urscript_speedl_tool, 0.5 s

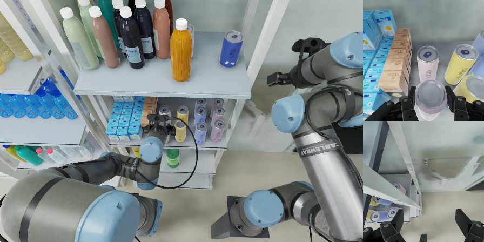R 362 557 501, 1 87 49, 100 2 -5, 88. L -84 844 503, 5 68 73, 100 0 -8, 54. Camera 983, 1 85 53, 100 -1 0

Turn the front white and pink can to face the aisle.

speedl(in_tool([0.000, 0.000, 0.000, 0.00, 0.00, 0.00]), a=5) # right
rq_move(0) # right
speedl(in_tool([0.007, 0.002, -0.013, 0.27, 0.04, 0.02]), a=5) # left
rq_move(52) # left
